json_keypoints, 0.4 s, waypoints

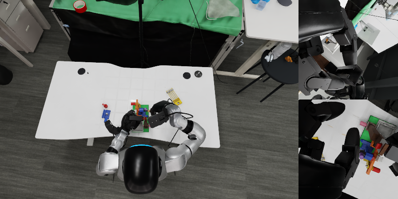R 203 -81 228, -49 3 -87, 62 71 -33, 28, tips 4 67 133, 2 104 129, -42 45 65. L 221 43 218, -7 -69 72, -99 13 3, 22, tips 15 -70 126, 13 -99 131, -36 -43 61. Camera -3 -33 1091, 36 0 -93, -2 -100 0
{"right": {"points": [261.6, -85.0, 332.1, 187.7, -98.7, 235.4, 217.8, -64.2, 219.7], "thumb": [3.8, 67.2, 133.5], "index": [1.8, 104.1, 128.6], "middle": [-42.4, 45.3, 64.6]}, "left": {"points": [229.5, 126.4, 131.9, 200.0, 46.0, 218.6, 242.0, 40.5, 217.5], "thumb": [14.7, -69.6, 125.7], "index": [13.0, -99.2, 130.8], "middle": [-36.3, -42.7, 60.6]}}

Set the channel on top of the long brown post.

{"right": {"points": [261.7, -84.9, 331.8, 185.8, -100.9, 236.3, 219.7, -61.9, 218.5], "thumb": [3.9, 67.8, 133.4], "index": [1.9, 103.5, 128.4]}, "left": {"points": [227.9, 112.8, 111.7, 209.8, 44.1, 209.0, 229.6, 41.2, 208.6], "thumb": [14.7, -69.8, 125.6], "index": [13.0, -99.2, 130.9], "middle": [-36.3, -42.7, 60.5]}}
